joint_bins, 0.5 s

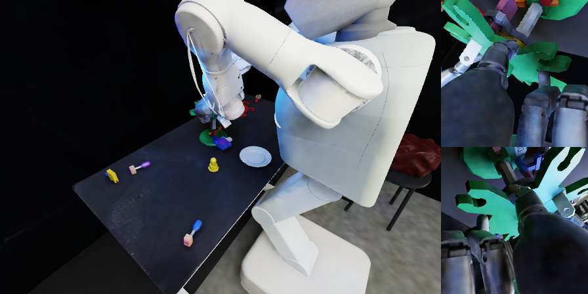R joints 106 -27 -35 67 -74 4 21, 547 -59 177, -12 27 -96, -87 -49 -2, 40, tips -50 -69 202, -48 -120 202, -26 -75 100, -5 -78 93, 13 -85 83. L joints 128 -19 -65 114 -18 -56 -21, 470 72 173, 28 -45 -85, 87 50 1, 43, tips -47 70 198, -46 122 199, -25 77 99, -4 79 94, 15 84 84. Camera -80 660 622, 51 -60 -62, -77 -64 0

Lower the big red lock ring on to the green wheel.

143 117 130 134 135 142 125 148 126 132 129 126 123 129 128 128 128 128 128 128 128 128 128 153 116 119 151 127 131 128 120 128 128 128 128 128 128 128 128 128 128 128 128 128 128 128
